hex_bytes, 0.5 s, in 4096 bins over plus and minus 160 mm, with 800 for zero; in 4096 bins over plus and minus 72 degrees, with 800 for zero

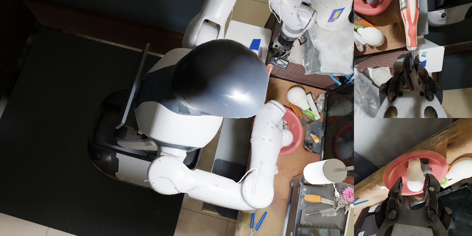R 400 1292 312, 21 97 12, 62 -22 75, 55. L 422 1184 576, -11 97 -23, -91 0 42, 6. Camera 1393, 0 97 25, 100 0 0

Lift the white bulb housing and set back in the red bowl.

81881DA4380180280189A800800800800800800FFF
